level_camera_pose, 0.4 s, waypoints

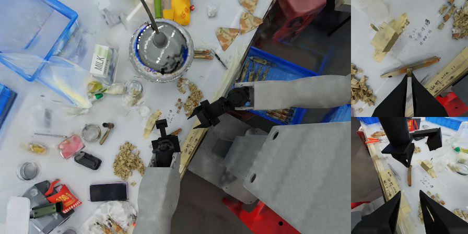R 68 772 40, -72 57 -40, -50 -1 87, 42. L -43 821 -35, -5 98 21, 98 0 20, 10. Camera 868, 0 100 8, 100 0 0
R517693260428557460450499587042 L489705241495598521598500520010

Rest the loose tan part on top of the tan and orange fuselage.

R517693260428557460450499587043 L490707241496598521598500519004
